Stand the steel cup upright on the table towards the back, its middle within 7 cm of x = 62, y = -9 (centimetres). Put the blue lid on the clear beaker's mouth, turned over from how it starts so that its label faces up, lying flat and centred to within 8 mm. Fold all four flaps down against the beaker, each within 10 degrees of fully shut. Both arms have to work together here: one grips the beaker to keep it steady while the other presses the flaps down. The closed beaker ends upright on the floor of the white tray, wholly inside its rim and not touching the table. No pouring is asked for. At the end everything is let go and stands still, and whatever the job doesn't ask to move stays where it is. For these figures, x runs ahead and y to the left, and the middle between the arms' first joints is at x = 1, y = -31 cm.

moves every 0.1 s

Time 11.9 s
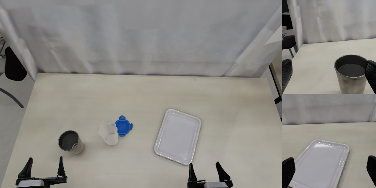C562 R563699284496527596600504503099 L417689282491518598599513507100

R492488504496495500500 L501501502494500499500
R483477508492491500500 L502503503489501497500
R480470510491489500500 L503503503487501497500
R477469513491489499500 L505503504486501496500
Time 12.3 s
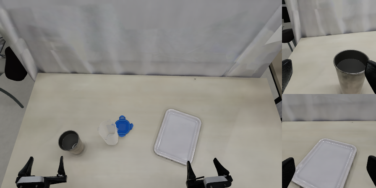C562 R558692287488535593599505512099 L417690283491528596599513505100

R474471515490488499500 L505504504485501495500
R473473517489488498500 L506504505484502495500
R470475518490488498500 L507504505485502495500
R468478520490489497500 L507504505485502496500
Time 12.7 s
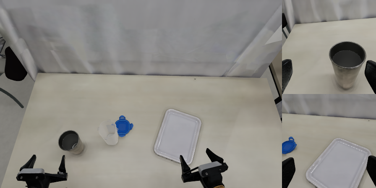C562 R548684292475545585597506525099 L418691284494544589599510502100

R467480521490490497500 L507504504485502495500
R478486515493494497500 L506502503489501496500
R476489515494494497500 L506503503489501496500
R471491517493492496500 L507504504488501496500
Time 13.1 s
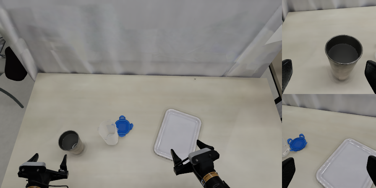C562 R539679297469554578594506534099 L420692286496556583600508499100

R465490520493491496500 L509504504486502496500
R474492515495493496500 L507503503490501496500
R472495513495493496500 L507503503489501496500
R466497513494493496500 L508504504488501495500
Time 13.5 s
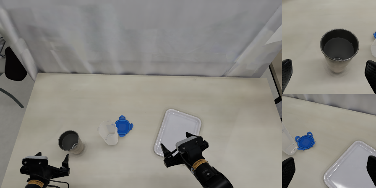C562 R529677302464560571591505541099 L422692287500566575600505496100

R460497515493492496500 L510504505486502496500
R471497512496495497500 L508503503489502497500
R471500511496495496500 L508504503489501497500
R466501510496494496500 L509505503488502496500
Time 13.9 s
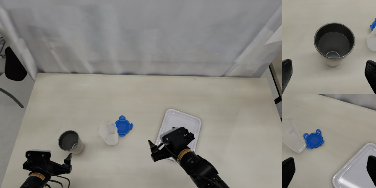C562 R517678306462567564588504548099 L424693288503575566600502494100

R460502512495493495500 L511505504486502496500
R471502509497495496500 L509503503489502497500
R470505507497495496500 L505502502494501498500
R466507506497495495500 L503501501497500498500
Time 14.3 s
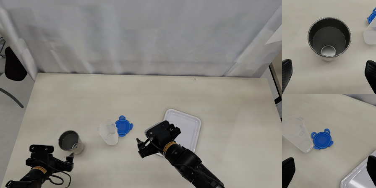C562 R506680309461571558584503553099 L425694290505582558600499492100

R460508506496494494500 L503500501
R470506505497495496500 L503500501
R471508503498496496500 L502499501
R466510501498495495500
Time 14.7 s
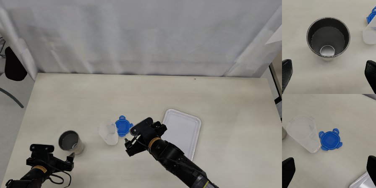C562 R494683310461576553581502558099 L426694290506582557600499492100

R462511500497494495500
R471509501498496496500
R476508500498497496500
R478508499499497497500
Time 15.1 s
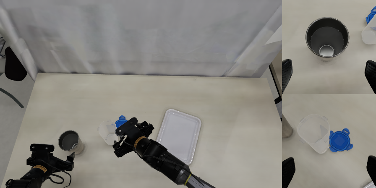C562 R484687309462579548578500562099 L426694290506582557600498492100

R480507499499497497500
R483507500499498497500
R486505500500498497500
R489504500
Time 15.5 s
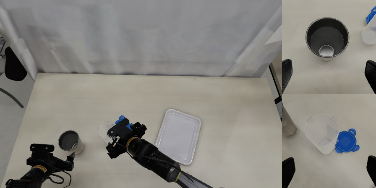C562 R479689308462581546576499565099 L426694290506582557600498492100

R490503501
R491502501500499499500
R491502501
R491503501500499498500
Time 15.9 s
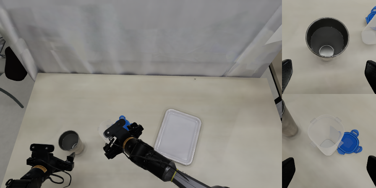C562 R476690308463581545576499565099 L426694290506582557600498492100

R493502500
R496501500
hold
R499499502
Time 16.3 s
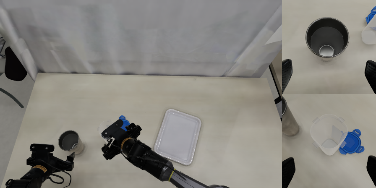C562 R475691308463582544575498566099 L426694290506582557600498492100

R499499502
R499499502
hold
hold
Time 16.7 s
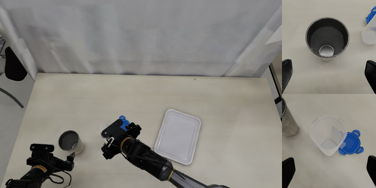C562 R474691308463582545575498566099 L426694290506582557600498492100

hold
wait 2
R492510508 L500512508
R484520515500499500500 L501524515
R483522517 L500526517
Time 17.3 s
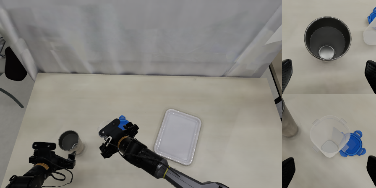C562 R471695310464582544575497566099 L426698293506583556600498492100

R483524518 L500528519
R484524519 L501528520
R489516515 L501520515
R491515514 L501518514
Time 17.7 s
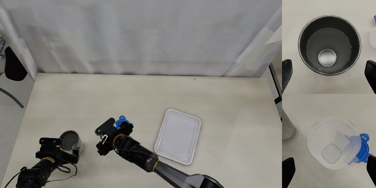C562 R467704314464583543574497567099 L426707298506583555600497493100

R492514514 L502517513
R492514515 L502517512
R495509512 L501512508
R496507510 L501510506
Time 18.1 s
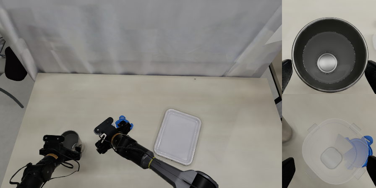C562 R464709316464583543574497567099 L427711302507583555600497492100

R495505509 L501510506
R495505510 L501510505
R496505509 L501510504
R497505509 L501509504
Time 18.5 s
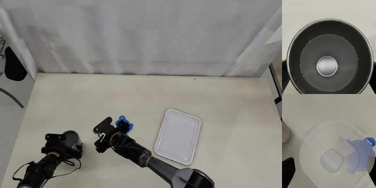C562 R463712318464583543574497567099 L427714304507583555600497492100

R497504509 L500509504
R497504509 L500508504
R498503508 L500507502
R499500507 L500504500
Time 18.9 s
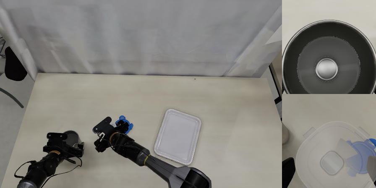C562 R462714319464583543574497567099 L427716306507583555600497492100

R500498506 L499503499
R500497505 L499503498
R500497505 L500503498
R501497505501500501494 L499502498500500500494
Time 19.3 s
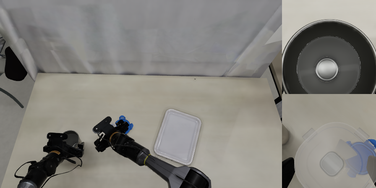C562 R462714319464582544574497567098 L427716306507583556600497492098

R501497504501500501494 L500502498500500500494
R500498502500500501488 L500501499500500500488
R500499501500500501488 L499500500500500500488
R500499500500499500488 L499500500500500500488
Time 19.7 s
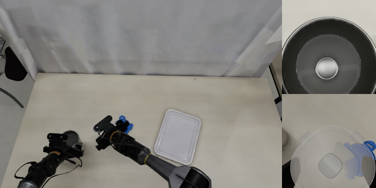C562 R462714321463582544574497567082 L427717305507583556600497492083

R500500499500499500488 L500500500500500500488
R500500499500500500488 L500500500500500500488
R500500499499500500488 L500500500500500500494
R500500499499500500494 L500500500500500500494
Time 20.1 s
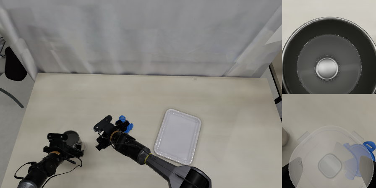C562 R462714321463582544574497567078 L427717305507583556600497491081

R500500499500500500494 L500500500500500500494
R500500499500500500494 L500500500500500500504
R500500499500500500504
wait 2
R502482500 L500482503
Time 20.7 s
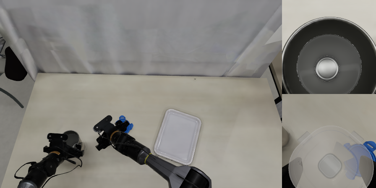C562 R462714320463582544574497567078 L427717305507583555600497492081

R505464500500501500500 L501464507
R519455501500504500500 L503457523
R532453503501506501500 L504458538
R541468505501508501500 L506471546
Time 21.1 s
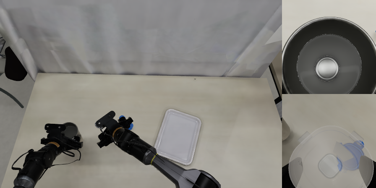C562 R468701321465582546577497564078 L428706313507583555600497492081

R546483504500508500500 L508485546
R547495503499508499500 L508493544
R546498503499509499500 L508494545
R545497504500509500500 L508494546501502501500
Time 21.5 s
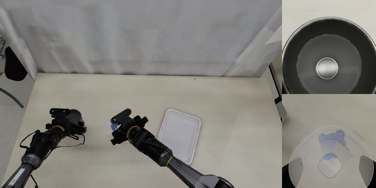C562 R483699322470583547582497557078 L430705328507584554600497493081

R545496505501509501500 L509493546
R530496505502505501500 L507493531
R529496505502505501500 L506493531
R533496505502506501500 L507494536
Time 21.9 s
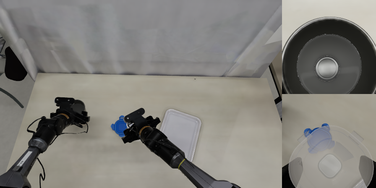C562 R495699323474583550587498550078 L432705339507584553600497492081

R541496505502508501500 L508493543
R529496504502505501500 L506493531
R529496504502505500500 L506492531
R533496504502505500500 L507493535
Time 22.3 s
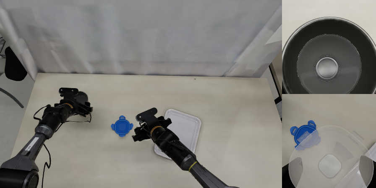C562 R507698324478583552590497543078 L434706351507584553600497492081

R541497504501507500500 L509492543
R529497503501505501500 L507492530
R528497503501505501500 L506492530502501500500
R532497503501506501500 L507492535
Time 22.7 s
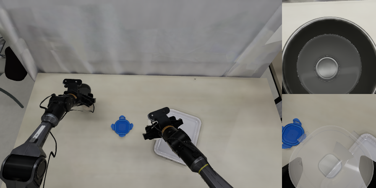C562 R518698325482583553593497536078 L435707362507585553600497491081

R540497504501507501500 L508491543
R528497503501505501500 L507491530
R528499503501504501500 L506496527
R533500503502505501500 L507501530502502500500
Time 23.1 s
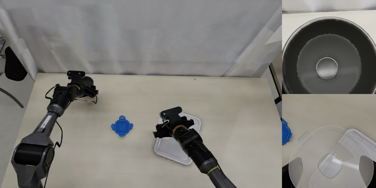C562 R530698326486583555595497530078 L437708373507585553600497491081

R540501504502507501500 L507503535
R537510503501507501500 L506513528
R531516503501506501500 L505519520
R525519503501504501500 L505520514
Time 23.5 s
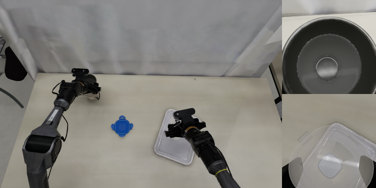C562 R542702327490583555597497522078 L438716381507585552600498491081

R515511502 L505508511503501500500
R507511503 L504503506
R502514502 L504503501
R502516502 L503503500
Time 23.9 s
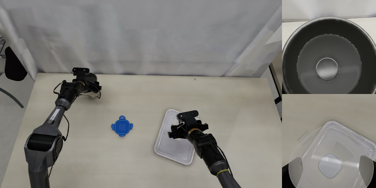C562 R545706327490582556598498521078 L438717383507583555600498490081

R502516502 L503503500
R501513502 L503503500
R501511502 L503503499
R501511502501501500500 L503503499
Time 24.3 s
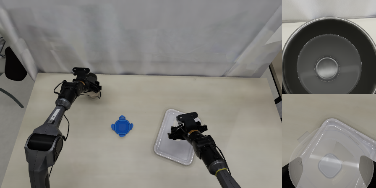C562 R546710327490582557598498521078 L438717383507583555599498490081

R501511502 L502502499
R501511502 L502502498
R501508501 L501502498
R500505501 L501502498
